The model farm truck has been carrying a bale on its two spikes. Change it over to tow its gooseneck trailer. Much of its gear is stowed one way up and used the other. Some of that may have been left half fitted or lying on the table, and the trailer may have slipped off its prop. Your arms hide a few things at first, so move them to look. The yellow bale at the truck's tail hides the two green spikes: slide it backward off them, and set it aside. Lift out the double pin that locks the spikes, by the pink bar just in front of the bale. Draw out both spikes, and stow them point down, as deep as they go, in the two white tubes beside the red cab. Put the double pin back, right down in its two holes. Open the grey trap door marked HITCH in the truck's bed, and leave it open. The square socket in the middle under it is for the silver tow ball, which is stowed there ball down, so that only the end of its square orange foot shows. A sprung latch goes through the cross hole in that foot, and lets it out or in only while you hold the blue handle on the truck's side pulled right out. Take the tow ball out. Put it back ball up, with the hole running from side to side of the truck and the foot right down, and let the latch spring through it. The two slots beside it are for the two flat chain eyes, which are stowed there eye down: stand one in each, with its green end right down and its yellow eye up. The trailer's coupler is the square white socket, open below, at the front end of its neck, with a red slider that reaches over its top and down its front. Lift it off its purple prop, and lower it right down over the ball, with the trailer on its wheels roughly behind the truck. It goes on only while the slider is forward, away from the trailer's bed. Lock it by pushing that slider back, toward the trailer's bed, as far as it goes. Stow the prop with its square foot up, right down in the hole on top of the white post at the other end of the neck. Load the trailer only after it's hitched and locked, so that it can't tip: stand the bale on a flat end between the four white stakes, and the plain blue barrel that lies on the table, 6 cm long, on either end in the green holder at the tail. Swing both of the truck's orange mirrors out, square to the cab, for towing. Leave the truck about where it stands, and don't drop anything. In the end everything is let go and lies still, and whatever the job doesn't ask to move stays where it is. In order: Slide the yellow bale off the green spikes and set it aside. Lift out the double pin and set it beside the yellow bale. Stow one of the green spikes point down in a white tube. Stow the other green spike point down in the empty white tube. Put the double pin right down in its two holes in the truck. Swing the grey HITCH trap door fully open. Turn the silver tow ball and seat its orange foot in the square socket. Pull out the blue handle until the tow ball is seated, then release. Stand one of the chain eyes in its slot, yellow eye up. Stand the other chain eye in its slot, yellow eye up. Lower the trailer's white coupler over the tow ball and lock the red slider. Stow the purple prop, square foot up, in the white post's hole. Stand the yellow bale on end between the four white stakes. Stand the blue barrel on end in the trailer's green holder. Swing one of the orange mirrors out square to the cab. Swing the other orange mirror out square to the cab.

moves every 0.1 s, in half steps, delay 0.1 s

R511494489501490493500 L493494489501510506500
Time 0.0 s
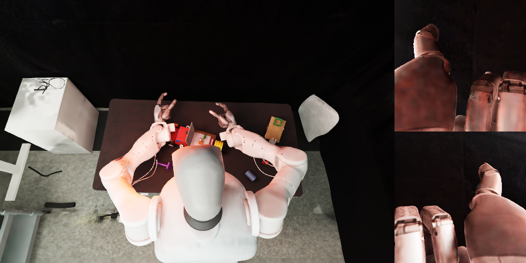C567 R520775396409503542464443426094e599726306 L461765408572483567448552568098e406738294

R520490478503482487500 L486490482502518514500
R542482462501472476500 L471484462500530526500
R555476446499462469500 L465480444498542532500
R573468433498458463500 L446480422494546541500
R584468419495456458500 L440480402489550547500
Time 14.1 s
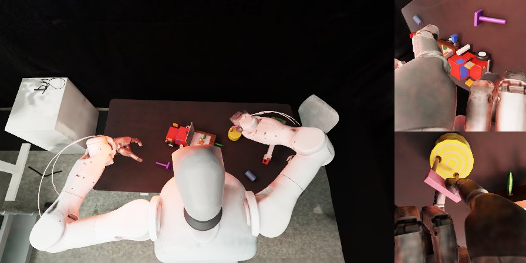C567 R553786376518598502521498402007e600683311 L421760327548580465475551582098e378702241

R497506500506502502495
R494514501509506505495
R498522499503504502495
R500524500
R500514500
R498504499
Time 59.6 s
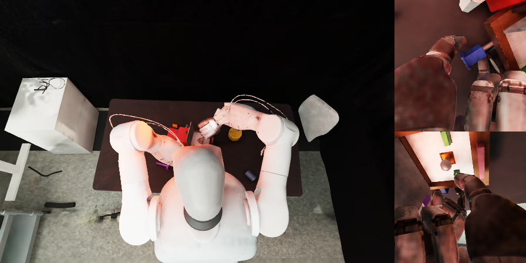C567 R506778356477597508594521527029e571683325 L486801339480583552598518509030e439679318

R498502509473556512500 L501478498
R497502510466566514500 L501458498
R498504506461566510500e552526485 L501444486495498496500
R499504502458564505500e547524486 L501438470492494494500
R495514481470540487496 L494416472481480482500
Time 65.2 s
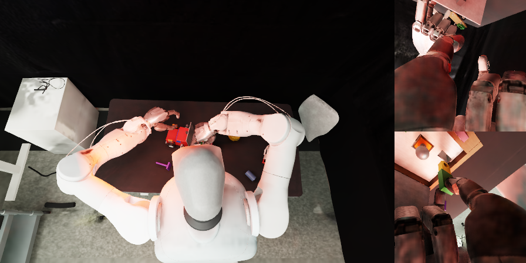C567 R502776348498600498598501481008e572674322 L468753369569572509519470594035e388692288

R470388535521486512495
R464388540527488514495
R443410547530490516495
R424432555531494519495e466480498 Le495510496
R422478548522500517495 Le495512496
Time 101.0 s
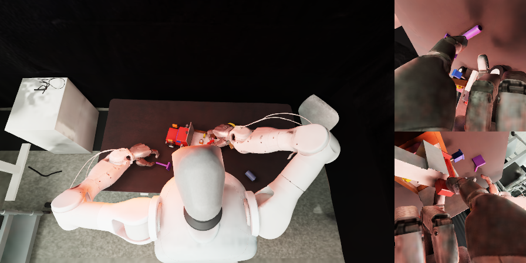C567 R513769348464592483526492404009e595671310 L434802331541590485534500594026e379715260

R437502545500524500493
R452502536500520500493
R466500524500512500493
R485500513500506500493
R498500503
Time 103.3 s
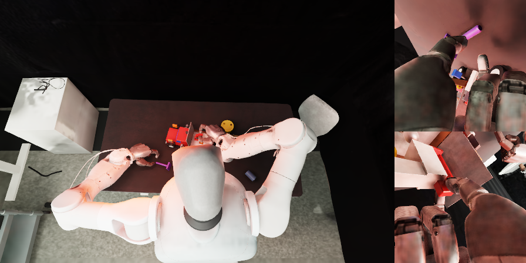C567 R500771358443581510484501401009e584681320 L434802331541590485534500594026e379715260

R495522493500494487493
R494524495500498484493
R493524499500500484493
R492524501500500487493
R492522501500500487493
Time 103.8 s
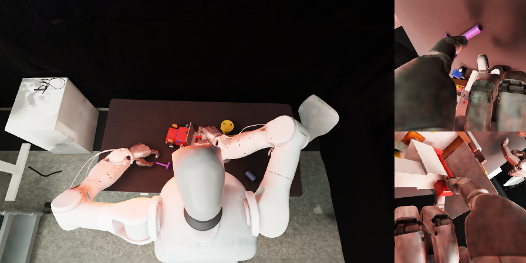C567 R499777357453588509486502401009e577680323 L434802331541590485534500594026e379715260

R496514499501500493493e464488507
Re479488504
hold
hold
hold
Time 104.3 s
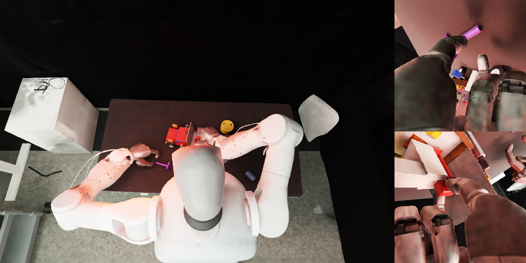C567 R498779357456589509486503401009e572679324 L434802331541590485534500594026e379715260

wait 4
R507500501
R516500500
R518498499
R517498501e501486496
R517500501e498486496
R517500501
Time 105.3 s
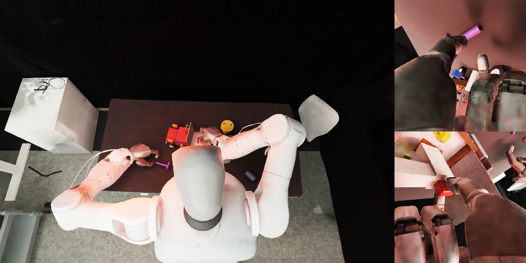C567 R502779356456589509486503401009e573678323 L434802331541590485534500594026e379715260

R512500501
R504500501
R504500501
R504502501
R504502501
R504502501
R504502501
R504502501
R504502501
R504502501
R504502501
R504502501
R504502501
R504502501498500499518 L511518493500496503491
R504502501498500499518 L521536486500492503491
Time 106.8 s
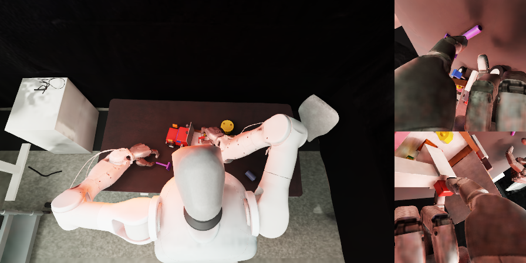C567 R503778356456589509487503401010e574677323 L434803331540590486533500594024e379715261

R503502500500502497512 L521538489
L518534494
R510478497 L510518497500500500483
R521456496 L501506498500500500483
R518440509502502514508 L500500500500500500494
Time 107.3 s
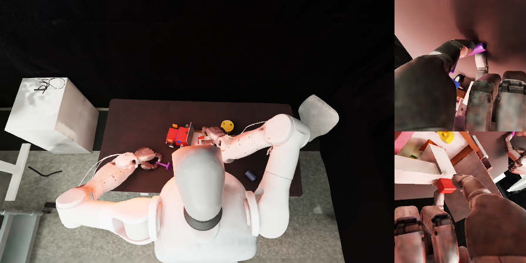C567 R506776356457590508486503401022e577675321 L438810329540591487531500595008e380718262

R510432520503502528508 L500500500500500500494
R498414544517496536518e571508467 L500500500500500500494
R488398564530490539515
R483402568539486528518 L502476504500498497494
R481414564543482516512 L504452508
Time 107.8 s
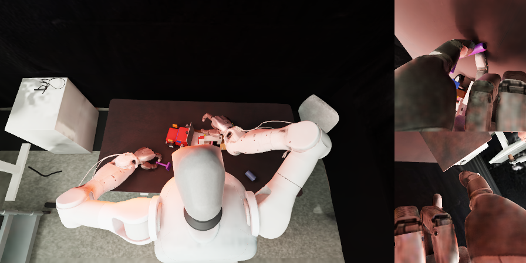C567 R505753367433572519489516402046e592674314 L438809329541590487531500595008e380718262

R479444547535484507506e516528500 L514428534506494489494
R480470532526488500500e513534503 L527412557509488479494
R490490515511494499500 L537408570511488476494
R498498503 L542406576516488477494
L548408581516488480494
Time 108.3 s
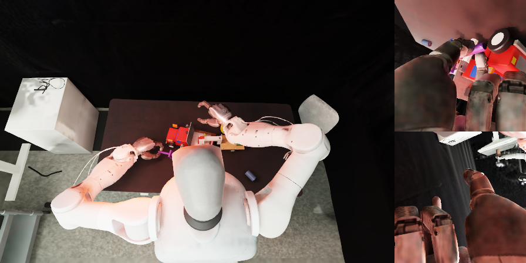C567 R502742376427563527499538408054e595679314 L444791340553585495523491597008e379715261

Re518524494 L550412585515490481494
Re522530492 L557416586515490481494
L565420586515490484494
L573428585516492490494
L580436583515494494494
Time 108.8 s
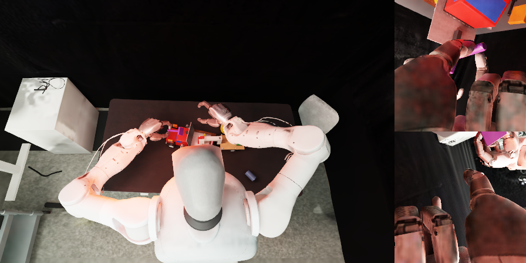C567 R501742376427563527499538407054e597682313 L460766365567573515509473596008e383719272

Re522530492 L575446569512496497494
Re523534490 L566456555511496499494
R504502501 L544470537508496499494
L529480525
L513490513
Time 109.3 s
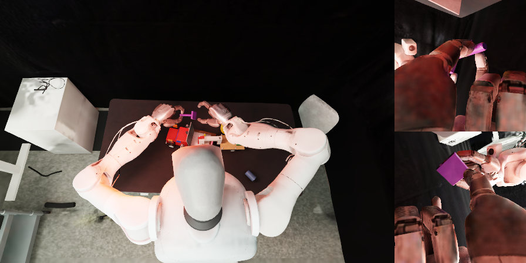C567 R502743376427563527499538407054e600685312 L476755380568569525504463593008e390724285

L504496501
hold
hold
hold
hold
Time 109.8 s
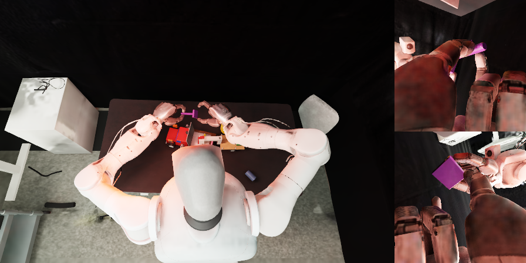C567 R502742376427563527499538408054e600687312 L477754381568569525504463593008e391724286

hold
R486514499498504506492
R472526501497508510492
R472526503498504506500
R475520506e490540510
R486510505500500500479e500534503
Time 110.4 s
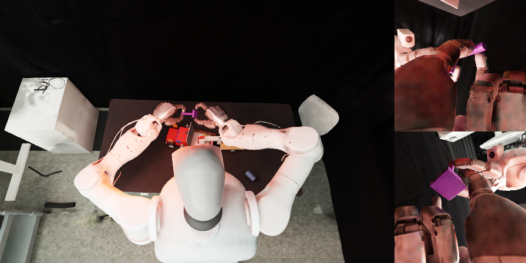C567 R497747376426560528495537407048e596690315 L477754381568569525504463593008e391724286

R499506502500502500479
R500500503502502501491
R502500501500500500491
R502500501500500500491
L500500500502500501520
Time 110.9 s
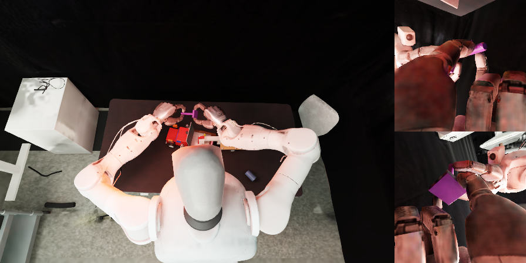C567 R495748376426560528494537407038e596694315 L477754381568569525504463593007e391724286

L500500500502500501520
L500500500500500500513
hold
hold
hold
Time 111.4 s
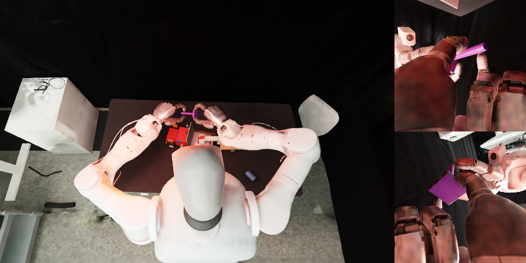C567 R496748377426560529494537407038e596694315 L477754381568569525504463593023e391724286

hold
L485486496
L472472491
L470470489
Re512522491 L476476492
R513500493503492492490e525516481 L485488496
R528504487505484484490 L496496499
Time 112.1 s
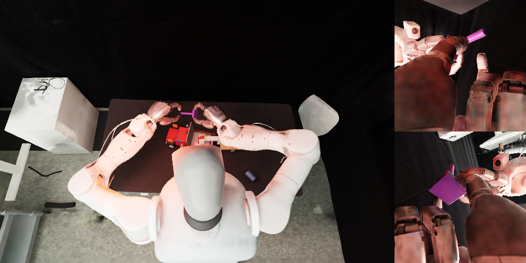C567 R496748376426561528496538407038e598695314 L472748379567569525504463593023e388721282

R542498479512474471490
R555498472517466462490
R571500467519460449490
R578504462520456439490
R577504464519458434490
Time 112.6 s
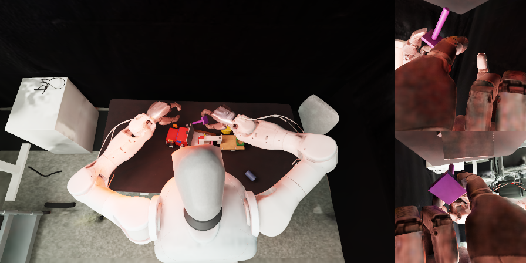C567 R510749368445582516539542418038e607686305 L471748379567569525504463593023e387721282

R572508463519460431490
R562510470515466433490
R553514475512472436490
R536514483511478447490
R526512490509484459490
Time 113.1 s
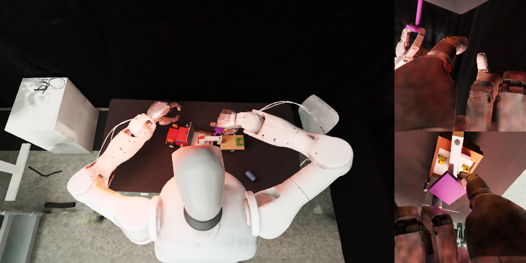C567 R527753358497598518581513443038e608673299 L471748379567569525504463593023e387721282

R515510494507490472490e488490509
R507506498505494481490
R503512500503498490490
R499516502
R498510503
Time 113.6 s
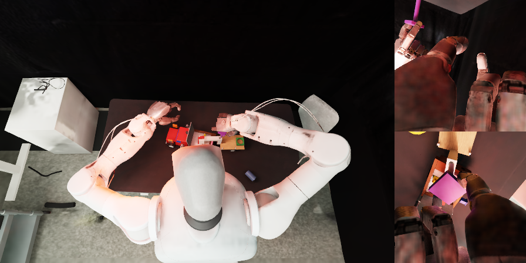C567 R530756357515597521586498449038e604670301 L471748379567569525504463593023e387721282

R499502504
R499500504
hold
hold
R498498503
hold
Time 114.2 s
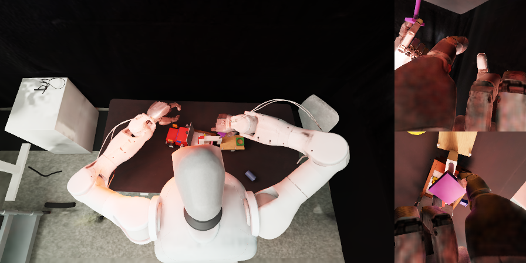C567 R529757357515596522586498449038e604670302 L471748379567569525504463593023e387721282

hold
hold
R498508503496500505490
R493514505492500507490
R496520502495498503490
